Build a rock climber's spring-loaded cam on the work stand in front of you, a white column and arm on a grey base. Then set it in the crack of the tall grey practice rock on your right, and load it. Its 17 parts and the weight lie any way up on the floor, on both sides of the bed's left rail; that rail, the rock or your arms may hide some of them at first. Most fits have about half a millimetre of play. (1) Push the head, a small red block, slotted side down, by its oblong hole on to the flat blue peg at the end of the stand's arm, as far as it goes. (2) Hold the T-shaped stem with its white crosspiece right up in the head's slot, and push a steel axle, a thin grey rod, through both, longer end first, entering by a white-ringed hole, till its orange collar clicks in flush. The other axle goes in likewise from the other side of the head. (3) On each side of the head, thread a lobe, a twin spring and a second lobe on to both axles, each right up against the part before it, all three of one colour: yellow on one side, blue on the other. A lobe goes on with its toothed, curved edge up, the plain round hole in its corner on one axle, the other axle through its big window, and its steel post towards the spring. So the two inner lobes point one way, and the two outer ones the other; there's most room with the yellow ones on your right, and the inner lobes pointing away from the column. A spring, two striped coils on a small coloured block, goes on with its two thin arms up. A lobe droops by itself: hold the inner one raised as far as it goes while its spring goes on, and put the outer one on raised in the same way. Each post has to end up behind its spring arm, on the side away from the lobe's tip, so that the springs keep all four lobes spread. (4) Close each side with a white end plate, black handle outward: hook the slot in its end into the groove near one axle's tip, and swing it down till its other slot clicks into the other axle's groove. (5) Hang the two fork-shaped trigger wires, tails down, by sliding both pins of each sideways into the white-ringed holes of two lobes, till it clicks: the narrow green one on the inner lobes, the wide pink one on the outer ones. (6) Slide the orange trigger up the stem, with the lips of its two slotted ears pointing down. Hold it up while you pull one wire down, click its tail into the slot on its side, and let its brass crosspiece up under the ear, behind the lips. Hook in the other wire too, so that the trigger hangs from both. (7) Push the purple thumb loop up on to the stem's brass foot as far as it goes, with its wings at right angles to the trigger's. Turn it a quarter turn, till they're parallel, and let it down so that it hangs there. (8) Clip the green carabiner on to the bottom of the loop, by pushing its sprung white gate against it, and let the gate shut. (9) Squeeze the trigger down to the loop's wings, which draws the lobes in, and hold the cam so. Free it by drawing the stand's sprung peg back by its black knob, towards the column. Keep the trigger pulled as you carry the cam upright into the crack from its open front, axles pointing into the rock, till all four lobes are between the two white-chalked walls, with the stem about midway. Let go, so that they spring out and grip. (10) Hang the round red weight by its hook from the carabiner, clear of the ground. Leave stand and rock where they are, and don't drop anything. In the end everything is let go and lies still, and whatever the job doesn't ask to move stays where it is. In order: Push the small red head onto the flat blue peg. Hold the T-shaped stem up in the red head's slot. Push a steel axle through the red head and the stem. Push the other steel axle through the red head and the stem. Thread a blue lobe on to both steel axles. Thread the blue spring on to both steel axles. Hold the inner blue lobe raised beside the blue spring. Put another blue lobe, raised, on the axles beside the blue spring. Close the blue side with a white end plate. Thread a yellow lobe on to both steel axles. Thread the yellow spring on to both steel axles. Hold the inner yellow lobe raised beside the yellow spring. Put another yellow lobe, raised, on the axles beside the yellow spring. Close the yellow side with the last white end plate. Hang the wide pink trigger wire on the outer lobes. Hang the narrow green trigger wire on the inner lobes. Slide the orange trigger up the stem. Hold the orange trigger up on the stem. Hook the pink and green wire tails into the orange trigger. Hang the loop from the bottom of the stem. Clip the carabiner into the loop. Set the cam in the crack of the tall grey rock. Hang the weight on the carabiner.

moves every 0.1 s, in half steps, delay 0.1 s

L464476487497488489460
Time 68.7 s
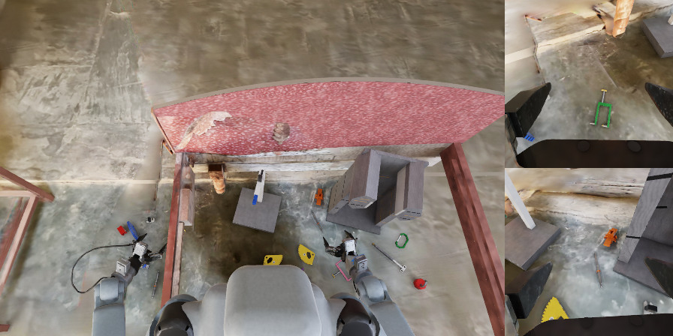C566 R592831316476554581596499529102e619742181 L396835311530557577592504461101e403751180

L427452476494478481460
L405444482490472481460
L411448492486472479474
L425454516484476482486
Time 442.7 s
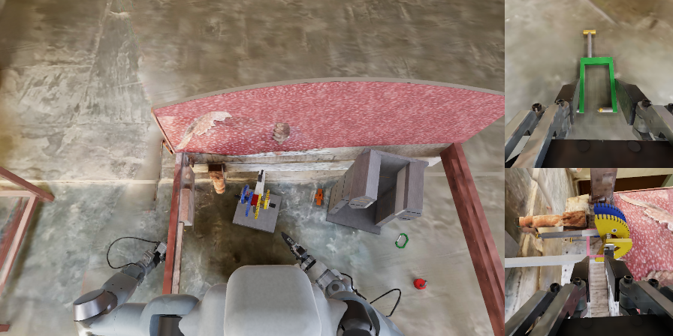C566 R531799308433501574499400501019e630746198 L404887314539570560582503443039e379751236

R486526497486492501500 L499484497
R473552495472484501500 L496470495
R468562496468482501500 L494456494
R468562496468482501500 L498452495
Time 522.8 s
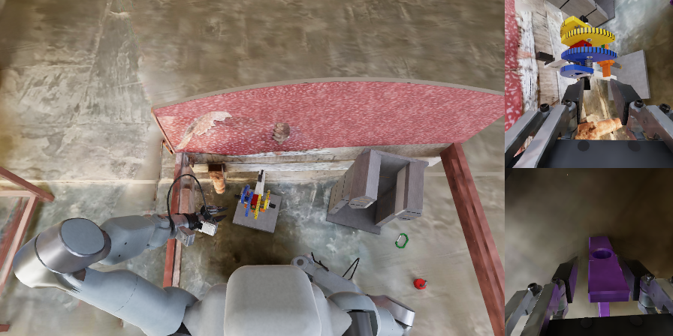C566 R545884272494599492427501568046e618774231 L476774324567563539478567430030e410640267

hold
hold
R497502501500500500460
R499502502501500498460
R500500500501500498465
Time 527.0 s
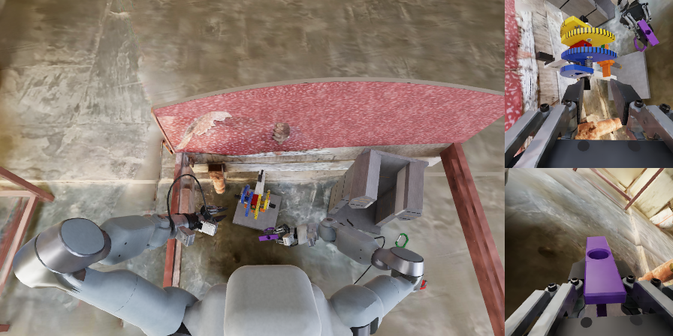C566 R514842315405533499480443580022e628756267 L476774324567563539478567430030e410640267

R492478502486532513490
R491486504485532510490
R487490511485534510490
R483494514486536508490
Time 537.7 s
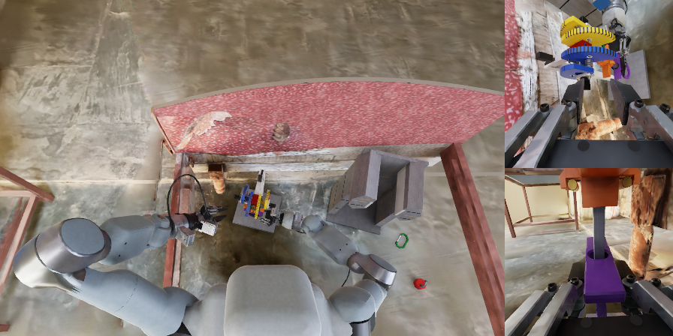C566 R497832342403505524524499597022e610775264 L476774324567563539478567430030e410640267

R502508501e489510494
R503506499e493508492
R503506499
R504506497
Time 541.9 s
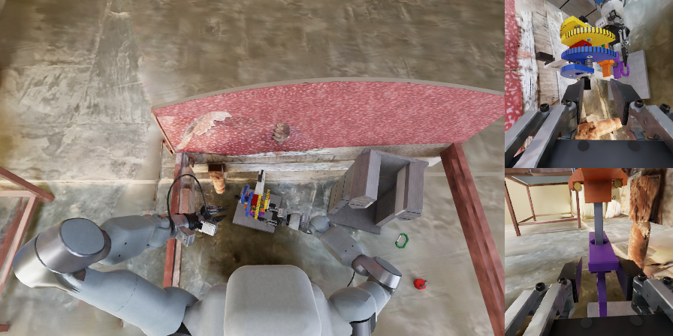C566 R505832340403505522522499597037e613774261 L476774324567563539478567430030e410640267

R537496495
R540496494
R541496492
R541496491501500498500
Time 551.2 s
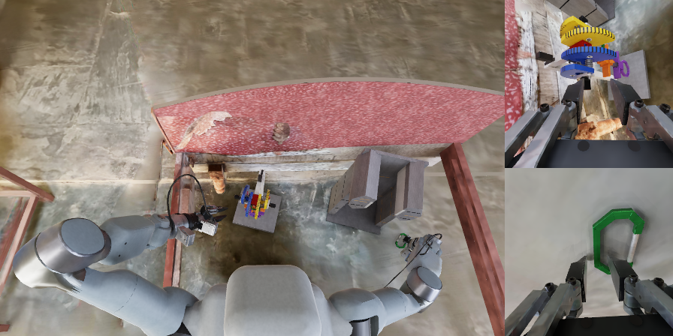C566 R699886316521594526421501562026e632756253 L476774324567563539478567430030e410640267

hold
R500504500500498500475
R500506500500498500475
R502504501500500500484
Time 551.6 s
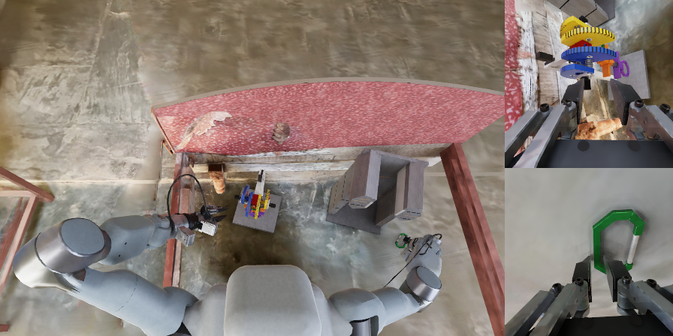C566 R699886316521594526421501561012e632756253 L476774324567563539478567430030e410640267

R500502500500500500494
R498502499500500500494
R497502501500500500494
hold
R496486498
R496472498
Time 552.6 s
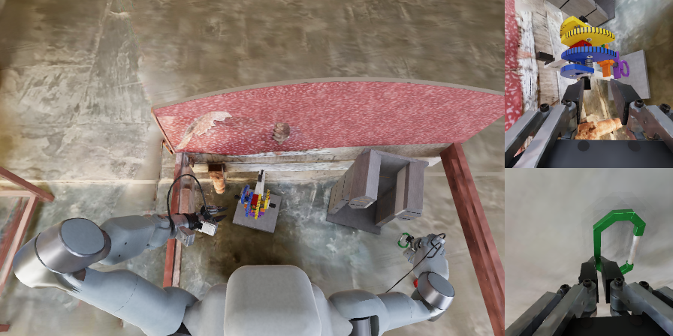C566 R699879315522594526421501561007e638749247 L476774324567563539478567430030e410640267

R470470500502504505494
R454476500501506510494
R431488501501506514494
R423494504502508517494
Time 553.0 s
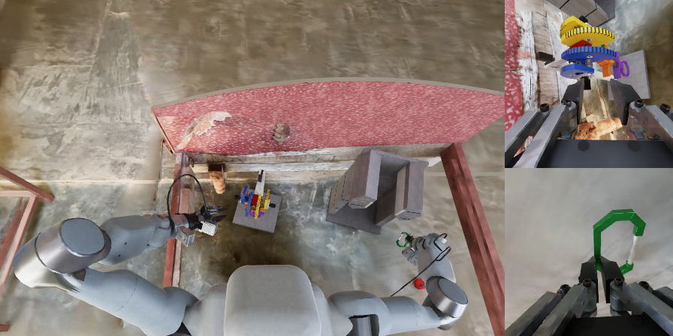C566 R695874315519595526423498564007e641742242 L476774324567563539478567430030e410640267

R425498505502510517494
R426500506502510517494
R425498507502510517494
R424498506500510516494
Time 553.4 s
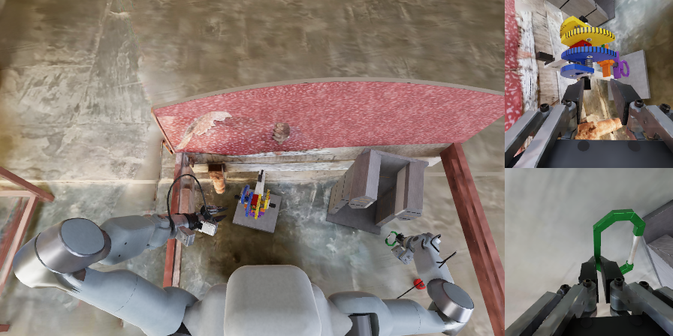C566 R678873316509596526429487570007e643739239 L476774324567563539478567430030e410640267

R450498505501506510494
R450496509501506510494
R440496510500508513494
R425496516500510516494
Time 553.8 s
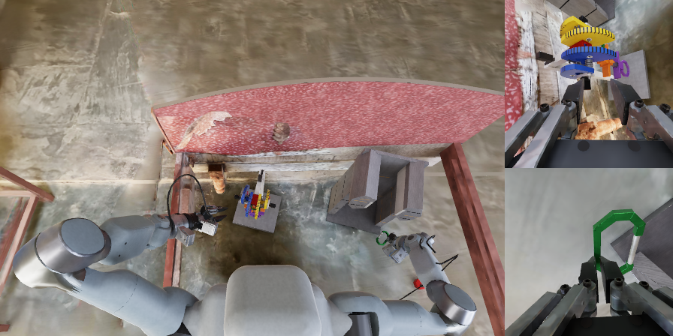C566 R667873316502597526435481574007e643738237 L476774324567563539478567430030e410640267

R451498510501506510494
R449498511501506510494
R436498513500510513494
R421498521500510516494
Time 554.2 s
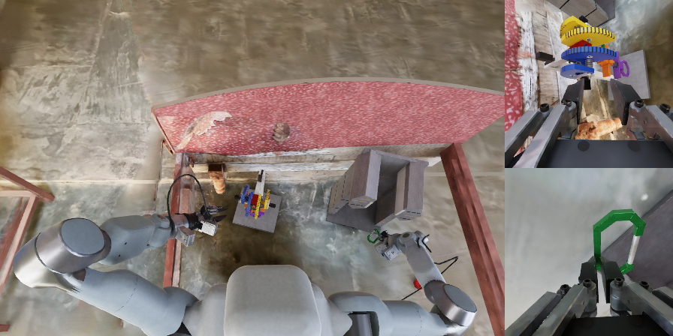C566 R656873318496596526442476578007e643738237 L476774324567563539478567430030e410640267

R447498514500506512494
R449498513500506512494
R441496516500508513494
R422498521500508516494
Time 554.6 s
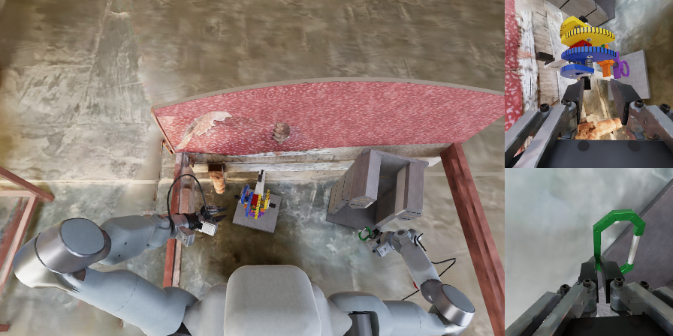C566 R644873321488596526449472581007e643740237 L476774324567563539478567430030e410640267

R448498515500506509494
R450496516500506509494
R438494518500508513494
R420494522499508518494
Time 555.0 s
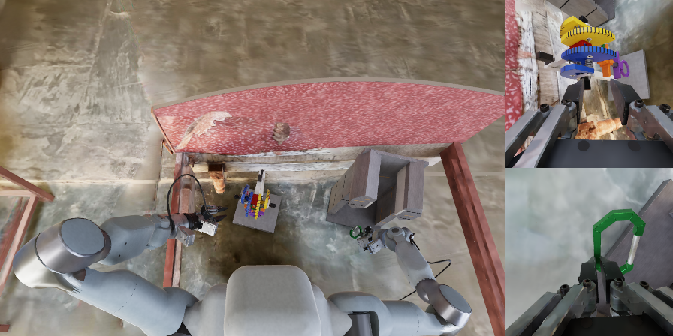C566 R633873323482595526455469584007e642742237 L476774324567563539478567430030e410640267

R448496515500506512494
R452496513500506512494
R440496513500508513494
R423496513499508515494
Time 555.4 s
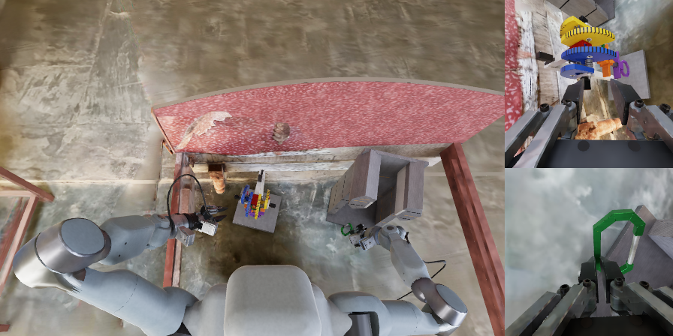C566 R622873326475593526463465586007e640745237 L476774324567563539478567430030e410640267

R447496510499506511494
R448494508499504511494
R437494507497506514494
R420492509498508517494
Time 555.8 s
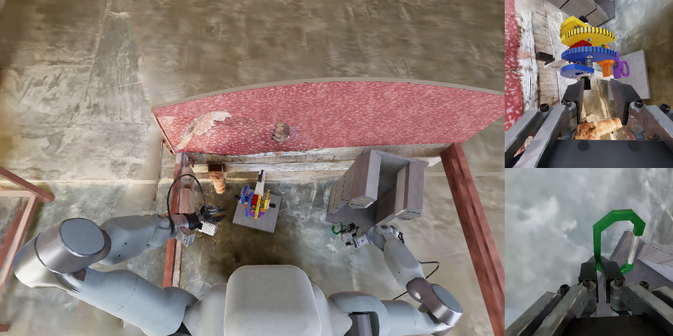C566 R610872327468591526470464588007e639748237 L476774324567563539478567430030e410640267

R449494506499506511494
R451494503499504511494
R438496496497506514494
R421494495497508519494
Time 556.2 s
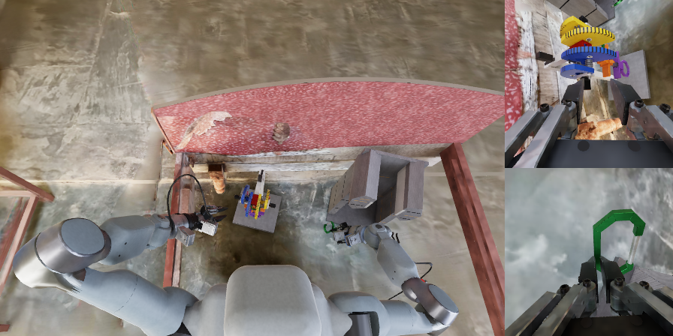C566 R598872327461588526477463590007e637751237 L476774324567563539478567430030e410640267

R447496496498504512494
R453496495499504511494
R440494493497506514494
R420492488495506518494
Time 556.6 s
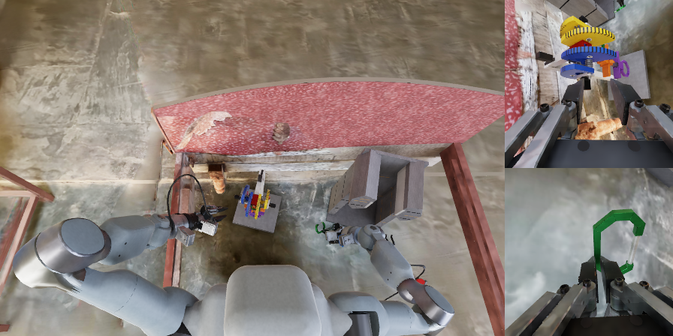C566 R587871326454585526484463592007e636753237 L476774324567563539478567430030e410640267

R447494492496504511494
R450494491498504512494
R439494490497506514494
R422492485495506518494
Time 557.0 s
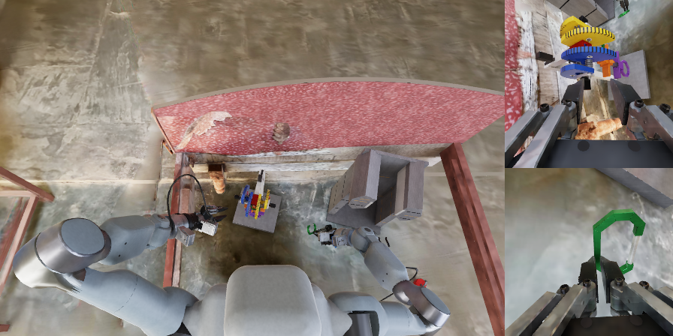C566 R577870325448581526490464593007e634756236 L476774324567563539478567430030e410640267

R448492490496502511494
R451494489496502511494
R440492488494504515494
R422492485494506519494
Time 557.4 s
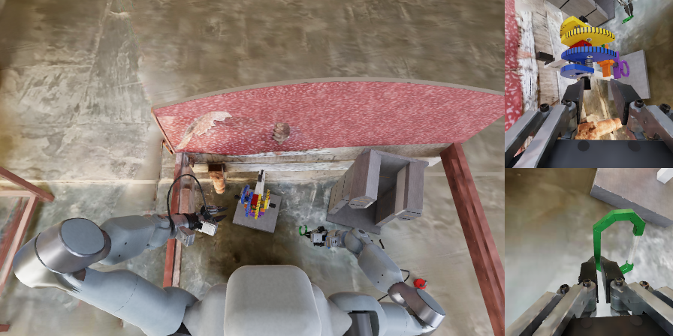C566 R564869323440576525497467594007e632759235 L476774324567563539478567430030e410640267

R449494488496504511494e483520486
R449494488496504511494e482522488
R440490493494504515494
R423488490494504519494
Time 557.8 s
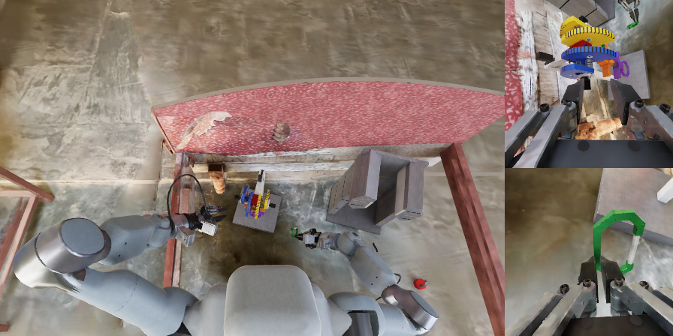C566 R552868320433571524503470595007e628764233 L476774324567563539478567430030e410640267

R451492494496504511494
R453492495495504513494
R438490496493504517494
R423488495491504520494
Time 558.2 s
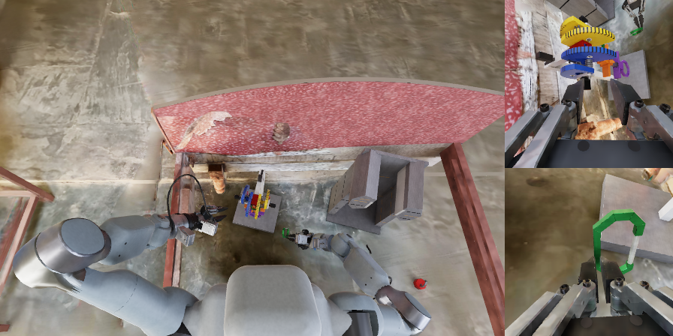C566 R541866319427564524509474596007e625768232 L476774324567563539478567430030e410640267

R451492498495504513494
R455492503495504513494
R442488507493504517494
R424484506491504520494
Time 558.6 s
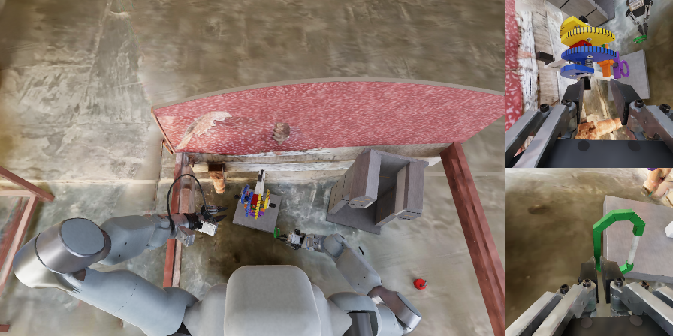C566 R530864319421557523514480597007e620773233 L476774324567563539478567430030e410640267

R452488504493502512494
R455488507493502512494
R444484515493504517494
R431482517493506521494
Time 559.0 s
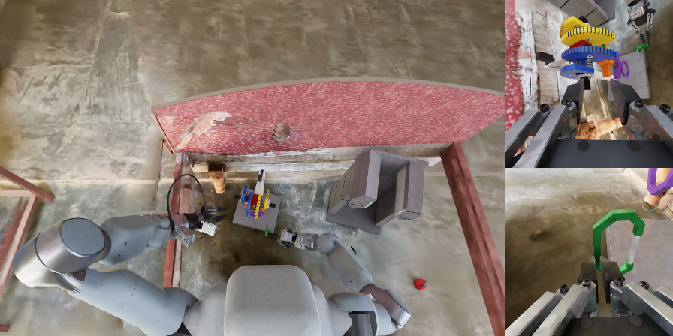C566 R518862320416549522518487598007e614777235 L476774324567563539478567430030e410640267

R456490510494504515494
R467492510494502511494
R468488512494502511494
R466486513496502511494
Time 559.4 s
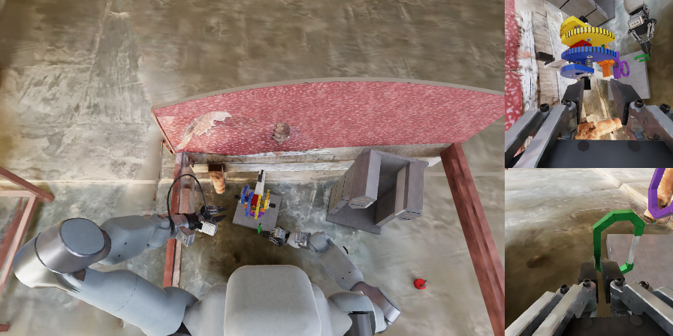C566 R509859322411541522522493597007e608782237 L476774324567563539478567430030e410640267

R473492508498502508494
R480494507497502505494
R483492507497500505494
R485494508497500505494
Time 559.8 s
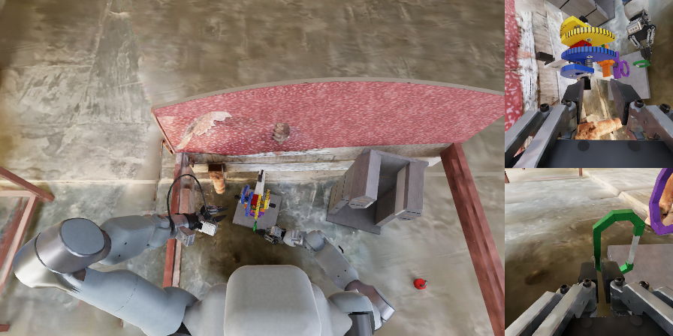C566 R504858324410537523523497597007e605784238 L476774324567563539478567430030e410640267

R485494506499502506494e484510500
R485494503499502506494
R488494505
R494496506498500504494
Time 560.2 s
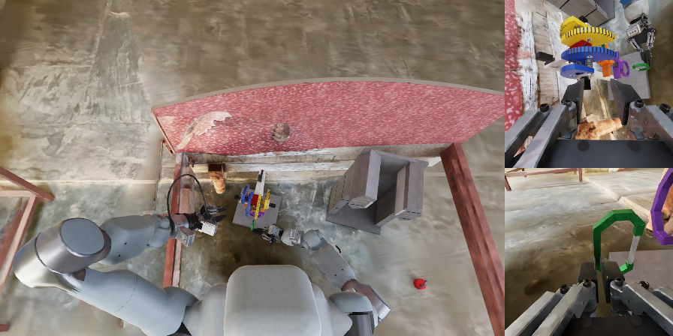C566 R501857325409534523523498597007e602785239 L476774324567563539478567430030e410640267

R498496504
R500498504
hold
hold
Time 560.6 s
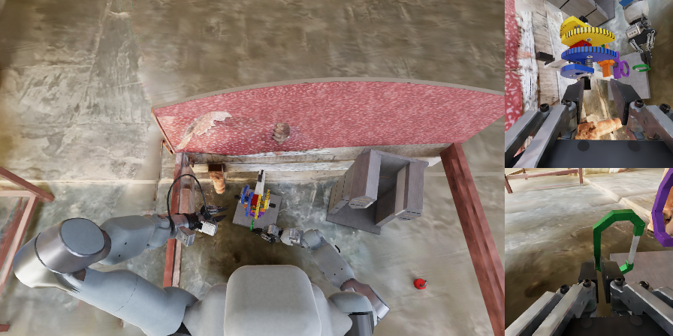C566 R500857325408533522523499597007e602785239 L476774324567563539478567430030e410640267

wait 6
R504498505499502497494
R507496508498504495494
R509494509498504495494
R510496507
R509496509499502497494
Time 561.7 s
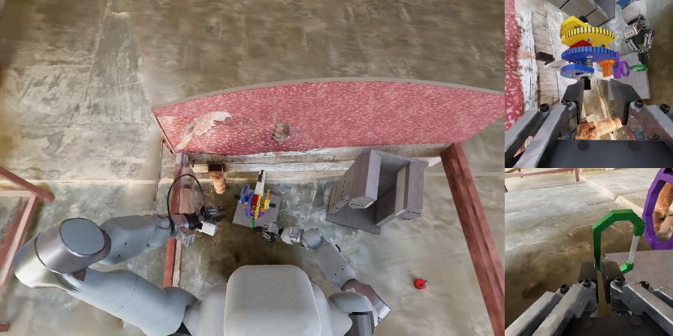C566 R501855327409535524525500597007e602785239 L476774324567563539478567430030e410640267

R509498509
R507498513499502497494
R506500515
R507498513
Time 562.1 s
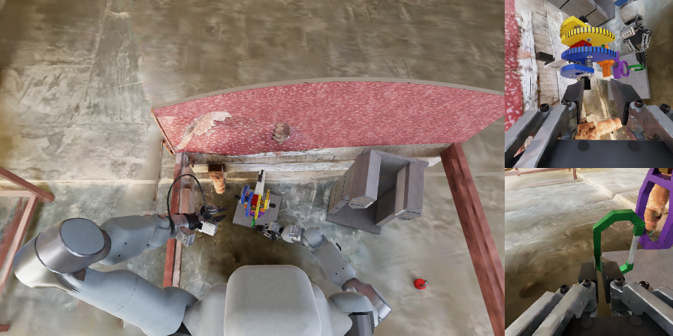C566 R502855329410536524526500596007e603785239 L476774324567563539478567430030e410640267

R507500513
R507502513
R505502512
R504500514
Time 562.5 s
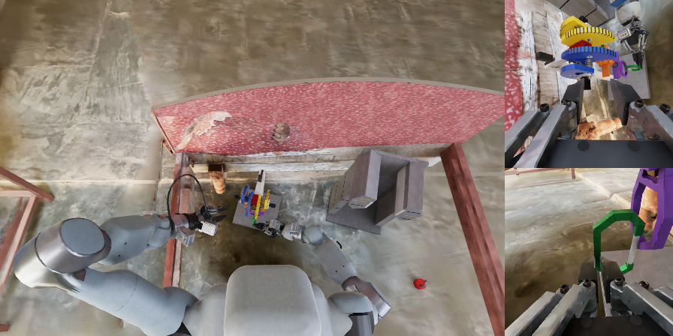C566 R503855331410537525527500596007e603785241 L476774324567563539478567430030e410640267

R504502514
R506502515
R504500514
R506500515
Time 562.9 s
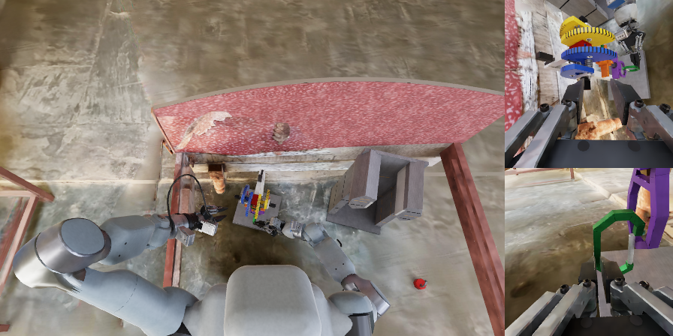C566 R504855334410537524526500596007e602785243 L476774324567563539478567430030e410640267

R504500514
R505500516
R505502516
R504500514
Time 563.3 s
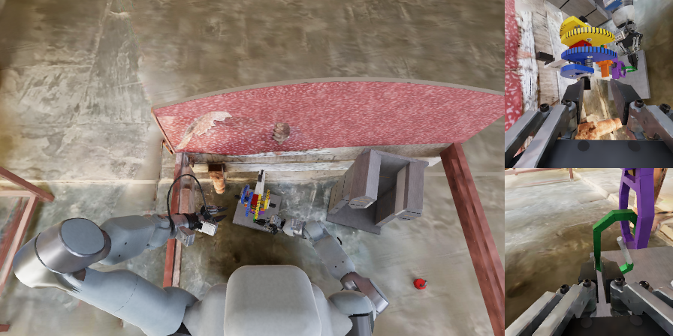C566 R504855336410537524526500596007e601785244 L476774324567563539478567430030e410640267

R504504509
R502508508
R502514505
R502516501
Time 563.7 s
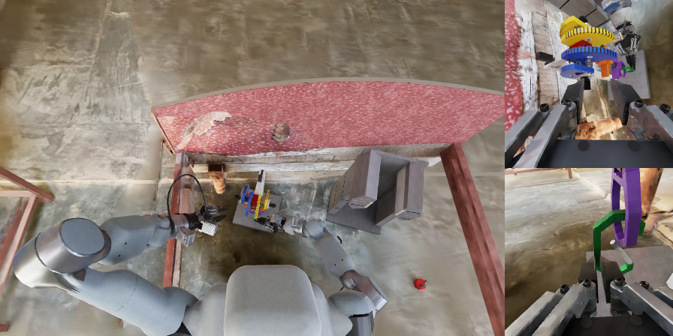C566 R505856338410537525527500596007e601785246 L476774324567563539478567430030e410640267

R500514496
R499514493
R496512491
R499512490
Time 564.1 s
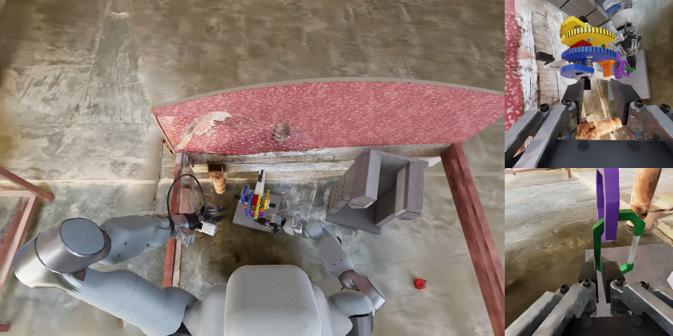C566 R505858338410536525527500596007e600786246 L476774324567563539478567430030e410640267

R498512487
R497514485
R495512484
R497508489
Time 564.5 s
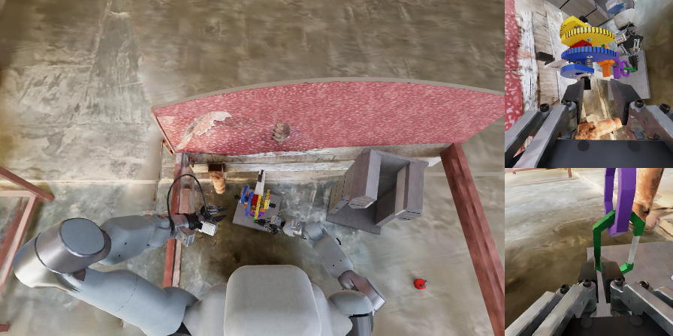C566 R505860336410536525527500596007e599786246 L476774324567563539478567430030e410640267

R499504493
R498502495
R500502496
R500504496
R499504497
R499504497
R500504496
R500502496
R500502496
R499502497
R499502497
R500502496
R500504496
R499502497
R500504496
R500504496
R500504496
R500504496
R500504496
hold
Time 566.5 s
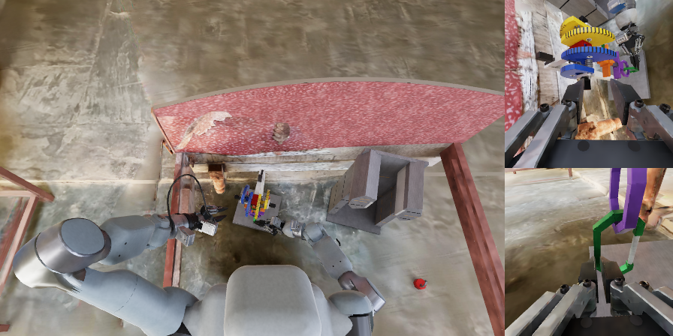C566 R504860335410537525527500596007e599786245 L476774324567563539478567430030e410640267

hold
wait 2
R500500500500502500514
R500500500500502500512
R500500500500500500510
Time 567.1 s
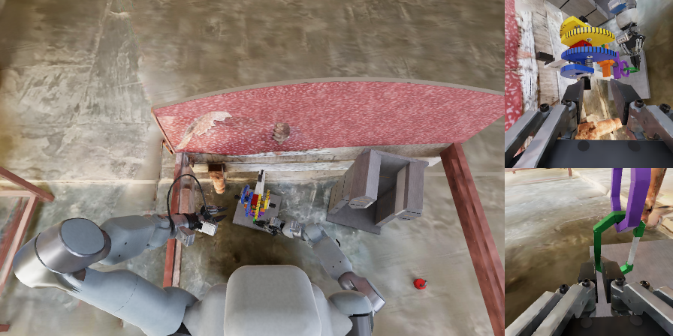C566 R504860335410537525527500596008e599786245 L476774324567563539478567430030e410640267

hold
hold
hold
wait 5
R515494497500500500540 L515500519489494494506
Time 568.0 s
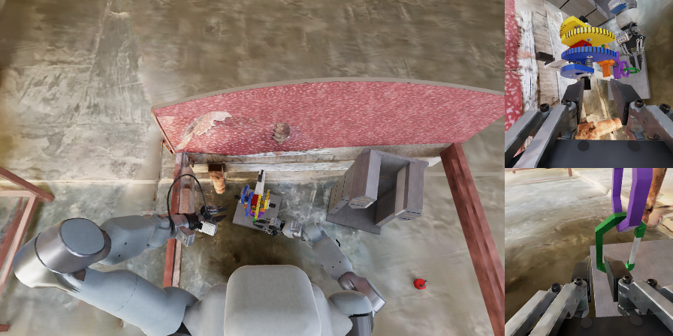C566 R504861335410537525527500596018e600786245 L476774324567563539478567430030e411640268

R529488493500500500540 L529500539477486488506
R539484492500500500540 L537498550475486484500
R535482490500500500539 L537498550475488484500e491526534
R532482492503500499528 L536500551474488486500e478532529
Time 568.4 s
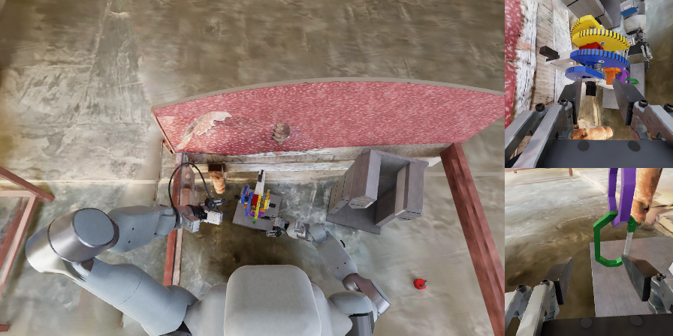C566 R510859334411537525527500596064e603784243 L481774331569563536491556418035e413642274

R532484492504500500516 L538496555475486484500
R529482497513500498500 L538498555475486484500
R527482501522500494500 L536500551474486486500e482538533
R519478506529498493500 L536500551474488486500e472546530
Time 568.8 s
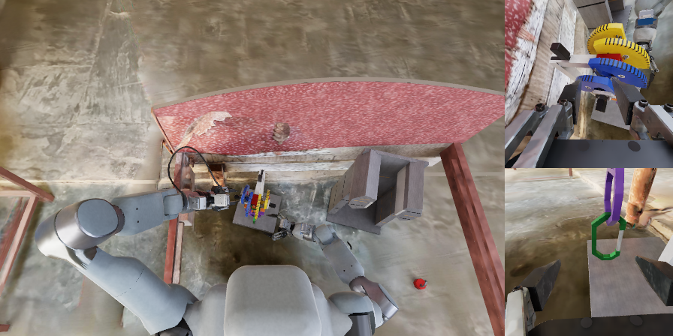C566 R516856333411537527527493596086e608782240 L489774341573562531506539408035e411648281

R516474509534498491500 L538494555475486484500
R514470512536498492500 L537498557475486484500
R510468510537496495500 L535500553474486486500
R508468511537496495500 L535502553474484486500
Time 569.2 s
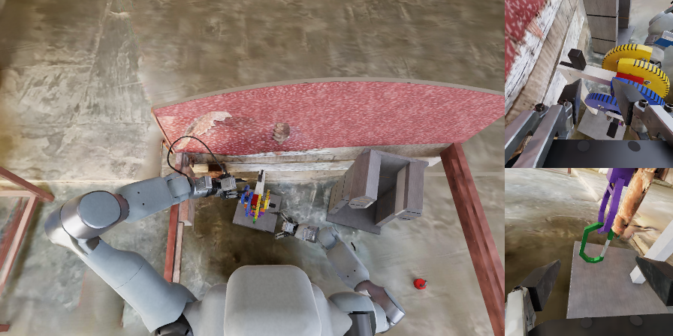C566 R519851335413535534523468592086e611780236 L496773351576559527520518404035e409656287

R508470511538496493500 L537498554474486486500e497544535
R504468509538494493500 L521500532486492492500e493530521
R502470508535492494500 L508498515
R503470506535492494500
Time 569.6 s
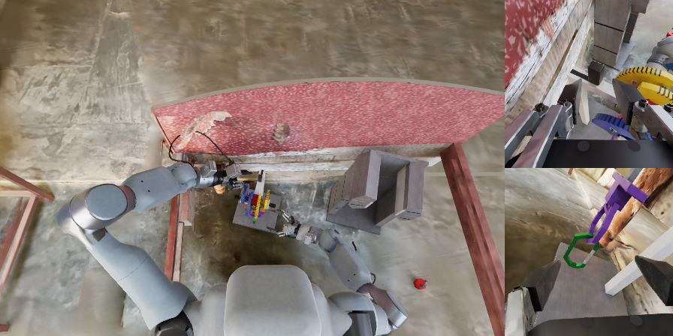C566 R520845337413529539517443580086e612779234 L501773358579557525528503404035e409662293

R506470506535490494500
R507470504535490494500
R511468506537490495500e523484517
R511466504536490497500e537472529
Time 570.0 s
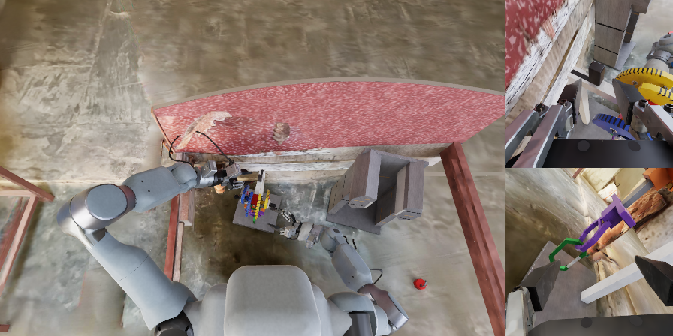C566 R521839338411523540509423563086e613778234 L501773358579556525529503404035e409662293

R511470497534486496500
R505468496534486496500
R506466497533486498500
R502464496534484500500e525474541
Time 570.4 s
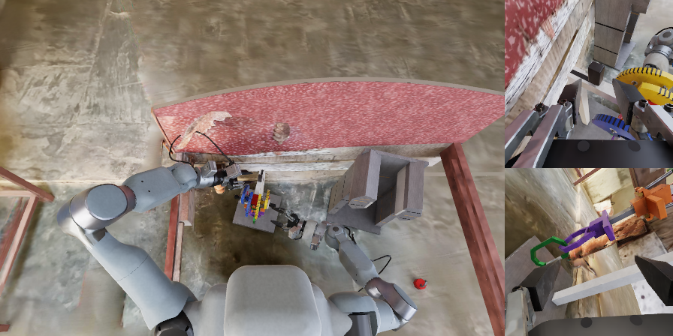C566 R523832338408515537502409542086e619773240 L501773358579556525528503404035e409662293

R499468497535484499500
R498482499519492499500
R498482499515492501500e513482530
R496480495521490500500e515478540
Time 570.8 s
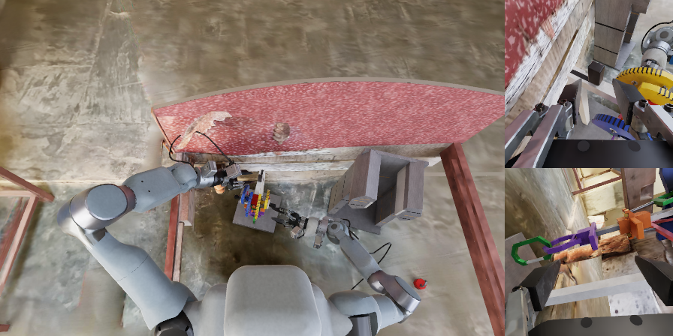C566 R523826337405508531499403523086e622770246 L501773358579556525528503404035e409662293

R496484498522490498500
R495490497512494500500
R496492498509494500500e509482530
R493488496512492502500e510478540
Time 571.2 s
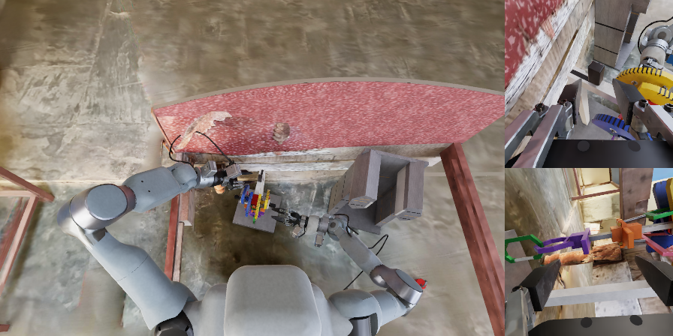C566 R523824337404506526497401512086e624767250 L501773358579556525528503404035e409662293

R496488495514490499500
R497490494514490499500
R499490497512492500500
Re505488521
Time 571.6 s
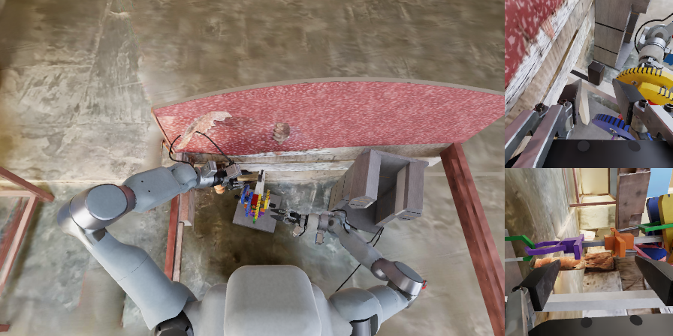C566 R522821336402503520497400501086e625764256 L501773358579556525528503404035e409662293

Re505490516
hold
hold
hold
